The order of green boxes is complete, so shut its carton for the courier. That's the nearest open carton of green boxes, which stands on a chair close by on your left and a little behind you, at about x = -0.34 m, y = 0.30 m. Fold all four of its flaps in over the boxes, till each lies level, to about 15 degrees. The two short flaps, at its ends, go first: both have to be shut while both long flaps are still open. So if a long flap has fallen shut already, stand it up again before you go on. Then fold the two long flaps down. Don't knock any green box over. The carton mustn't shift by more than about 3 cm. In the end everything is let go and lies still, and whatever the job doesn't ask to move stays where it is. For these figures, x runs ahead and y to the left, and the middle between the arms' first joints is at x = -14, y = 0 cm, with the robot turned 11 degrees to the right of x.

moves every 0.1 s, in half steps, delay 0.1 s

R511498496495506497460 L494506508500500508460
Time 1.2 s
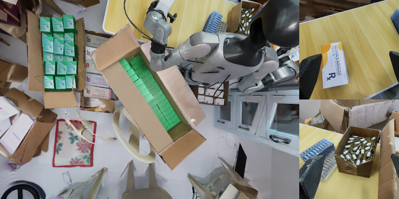C599 R678660321477528593597504523083e653667260 L545663347549557567582496443082e531661285

R521496493492512494460 L488512514499500517460
R543492482483524486460 L474522531501500535460
R559488473477534480460e523460461 L465530541501500550460
R574482456467544477463e529444451 L456540547501502563463e478466503
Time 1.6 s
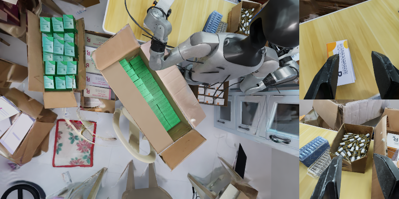C599 R684660318491537592599499511021e656664257 L541666351539564566582509443021e530659286

R577476446465546475479 L452542549503502568480e476462503
R580470433462546474500 L456540545504504572500
R579472418459548475500 L456536541508504571500
R574476403455548476500 L456534533508504573500
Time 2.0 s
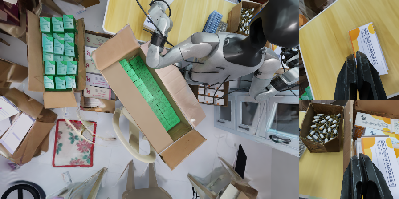C599 R696657308519558579598485488000e660653249 L533675359511574566570541442000e526653286

R569476399453546477500 L458530528509508575500
R560480391450544480500 L460522521511510574500
R556484386447542485500 L462518514511510574500
R548488378446540490500 L468512504512512572500
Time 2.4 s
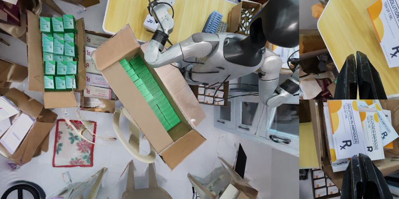C599 R706655289541576550591469473000e660639243 L526681361482571568544568441000e524649287

R540490374443536493500 L467508496513514574500
R526498368444532501500 L473500481512516572500
R517506367442530508500 L476492472512518572500
R501520363444526516500 L486480454512522570500
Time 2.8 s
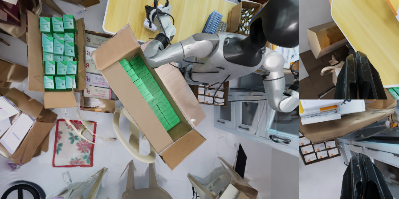C599 R709656267545589512587460470000e657626239 L520684357461556573506581441000e523644285

R490528363444524522500 L491474440512524570500
R474538365446520529500 L504464413506526565500e508462447
R464542365446520536500 L511458394500528561500e518452431
R448548369450514541500 L522460371488526548500
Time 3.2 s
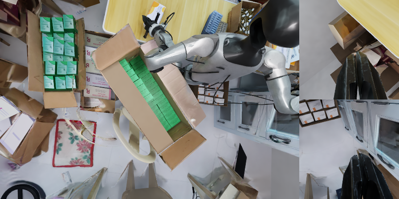C599 R705664245527594477590467472000e654618238 L517682341452540578466574442000e525636279

R439548372451512545500 L529466361477524539500
R424554377454508548500 L533484351464516524500
R417554384455504550500 L531500346456510514500e559410440
R402556390458500553500 L531520339446504502500e560416452
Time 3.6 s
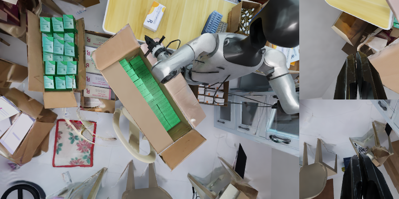C599 R692675226498589454596489474000e655616239 L521678314451547574448552432000e531622268

R395552395459498557500 L532530337440500496500
R385548400464494560500 L539540339436500489500
R379540402469492560500 L543542329433496486500
R364528402472490563500 L549546323429494482500
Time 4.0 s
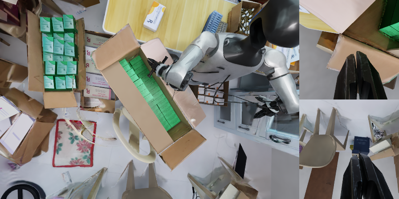C599 R673686212471573438596519478000e656619239 L525684287453571553449526418000e538612263

R358518402474488565500 L554548319428494479500
R349502401481486565500 L559548316426492477500
R343490401485486566500 L563546313425492475500
R344474404493486565500 L560540326430494476500
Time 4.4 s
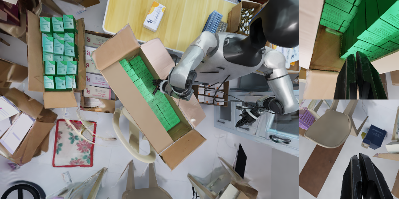C599 R648691198454554429584551483000e653624238 L533693260460590520452499412000e540613261

R345464408497486564500 L559536335433496479500
R343446413503488564500 L548526359441496485500
R339434416505490563500 L539518383448498489500
R346428429510492560500 L529506411460498492500
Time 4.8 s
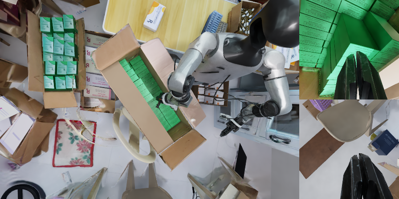C599 R624688186444540428563577494000e647626236 L538701240467594492452476416000e541618258

R349428439514494557500 L526500429467498494500
R375432457514496546500 L523492447478498496500
R397440472512498538500 L521488460484498497500
R427448481507500529500 L519486469490498495500
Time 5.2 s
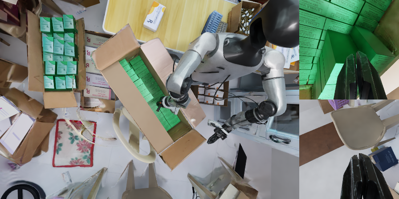C599 R604683181437535431543590507000e642626235 L539703234468593483452468418000e540621257

R441452485503500524500 L517486474490498495500
R464456484498500515500 L517486474490498495500
R472460486495500512500 L517486474491498497500
R478460484492500509500 L514488477492498496500
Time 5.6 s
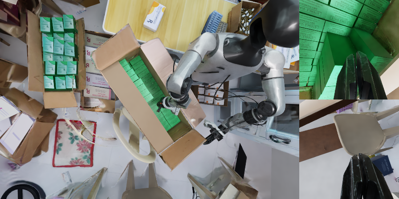C599 R599682182435535433537592512000e641626235 L541702233469593481452467419000e541621257

R479460481490500509500 L507490483e495502504
R481460481490500507500 L505494490e495504504
R481460481490500507500 L501496496
R486470488494500506500
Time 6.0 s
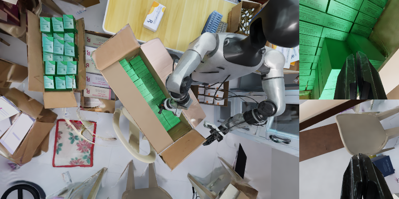C599 R598679180434532432535593510000e640626235 L542701231470593479451466420000e540620258

R491482492
R494490495
R499496496
hold
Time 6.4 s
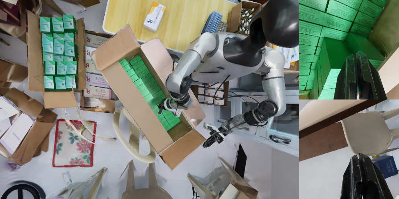C599 R597677179434530431534594509000e640625235 L542701231470593479451466420000e540621258

hold
hold
hold
L498506486492502502500
L497512471485502505500
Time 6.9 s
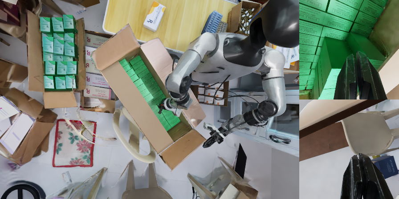C599 R597677179434530431534594508000e640625235 L541701231470593478452465420000e540622257

L492518461478504509500
L488522456472504511500
L483522459473504513500
L480520464473504515500
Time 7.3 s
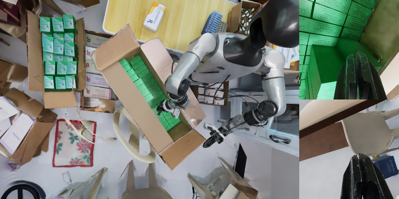C599 R597677179434530431534594508000e640625235 L539706225463587466453452426000e541627256

L480518469474502517500
L476518472474502517500
L478512476476502516500
L480506477476500518500
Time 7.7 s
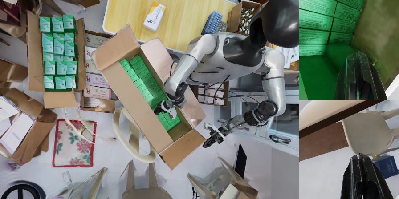C599 R597677179434530431534594508000e640625235 L536710222455577456457438435000e542634256

L486494481478498517500
L491484484482496516500
L495466483486494515500
L497456484490492514500e494484502
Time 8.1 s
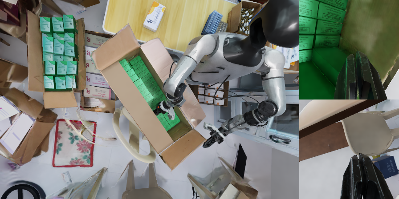C599 R597677179434530431534594508000e640625235 L534708218449567446465427442000e542636256

L484440482497490518500e492468502
L469430476500490521500
L458430473507490523500
L454440481515490522500
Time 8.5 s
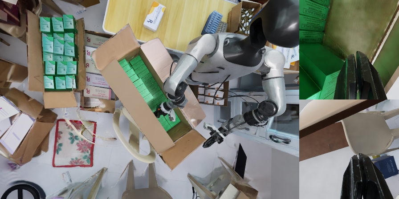C599 R597677179434530431534594508000e640625235 L530697215446562443476423440000e541630256

L448452489519494521500
L445458492519496521500
L446462494519500519500
L441458491517502520500
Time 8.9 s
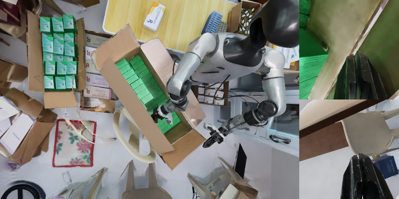C599 R597677179434530431534594508000e640625235 L523690213442563448485429431000e542623256

L442458495517502520500
L443458499517502522500
L445458505517504520500
L446458509517506520500
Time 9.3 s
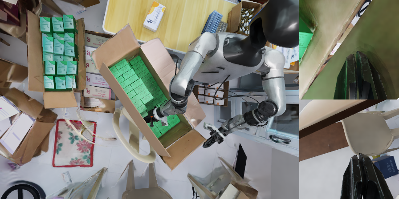C599 R597677179434530431534594508000e640625235 L515685213435562456491437423000e543619256

L455464510514506517500
L461468508511504515500
L476476522514506512500
L488480535519506509500
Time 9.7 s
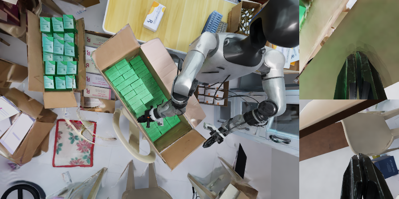C599 R597677179434530431534594508000e640625235 L509681216430562464492443418000e544616256

L498484572532510509500
L498490606545514509500
L494494607543514510500
L491496591537512509500
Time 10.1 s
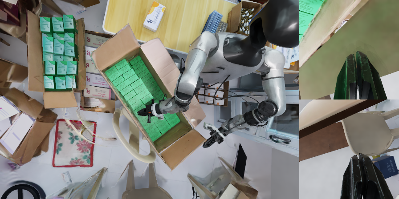C599 R597677179434530431534594508000e640625235 L511680230427566481489461408000e546612257

L490494554521508508500
L489492526510506505500
L490492509501504504500
L491492505
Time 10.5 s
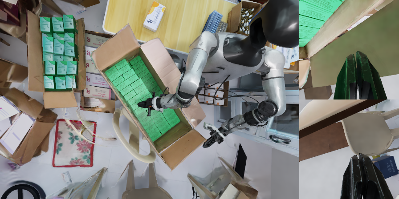C599 R597677179434530431534594508000e640625235 L511680236426566488488470406000e546611257

L491492505
L489492506
L492494502
L494496502
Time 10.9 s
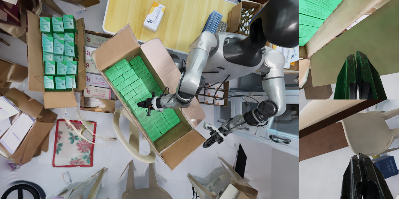C599 R597677179434530431534594508000e640625235 L510680236425565489488469406000e546610257

L498496501
hold
hold
hold
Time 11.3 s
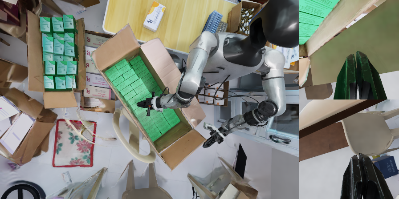C599 R597677179434530431534594508000e640625235 L510679236425565489487469406000e547610257

hold
R490492503504500505500 L499502517509502501500
R480484504507500510500 L497502537516504503500
R473482515516502516500 L495500577532508507500
R475480520519502519500 L493498605545512509500
R469488535524502522500 L495494636557514509500
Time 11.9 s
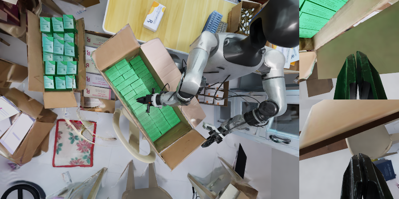C599 R593676181431530434527595515000e640624235 L509679246423563501484483403000e547610257

R466494544526504521500 L493490651564516511500
R461500550529504520500 L496484659568518510500
R461502550531504519500 L494480661570518509500
R460504552533504519500 L498474660571520507500
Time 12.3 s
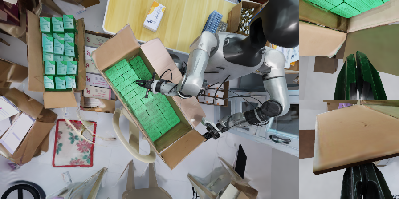C599 R588676189426533441518594530000e640623235 L508677271421553530476518404000e547613256

R462504552533506517500 L499470657571518507500
R465506549532504515500 L503466650573518506500
R468508544533504513500 L506462647573518506500
R471514541535502510500 L511458635573516504500
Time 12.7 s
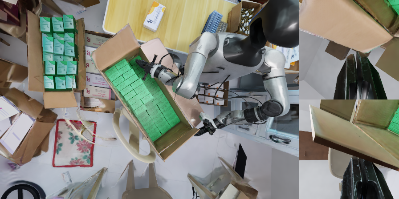C599 R583678197423538449512588547000e640623235 L508674296423533555468554422000e546622254

R470518539537502509500 L513456628572516502500
R472522538538502509500 L518454618573514500500
R472522536538502509500 L522452610573512498500
R475522529535502506500 L524454604574508496500e509612520
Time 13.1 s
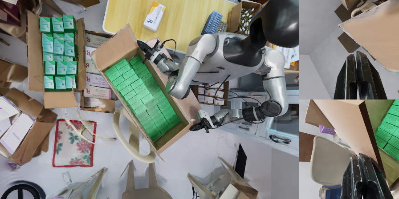C599 R579683203421545458509576564000e640625235 L511670316428509568465580452000e545639255

R475522529535502506500 L523454600573506494500e513616534
R475524529537504503500 L512466597573500492500
R475524529537504503500 L500472599570496488500
R475522529532504502500 L474488590562484485500
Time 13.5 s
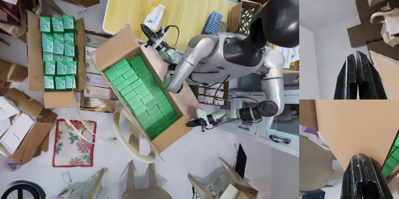C599 R576688208420553470511561579000e639628235 L514666334427486567472596490000e547659265

R477522526528504504500 L455498583555474483500
R478516524522504504500 L436510569548460481500
R483512518518502503500 L426518559545452475500
R487482511514504506500 L426524538538446473500
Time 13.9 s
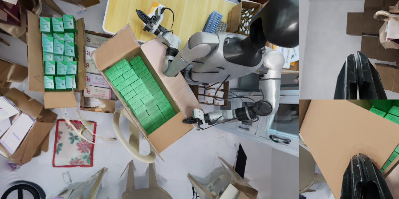C599 R573692212420556479513550586000e638631235 L505670348413480546485598514000e551675286

R490458503515508508500 L430526524535444472500
R505438496516510512500 L442530503531442471500
R515430495516512516500 L451534492530442470500
R546442500516516516500 L467534477529442472500
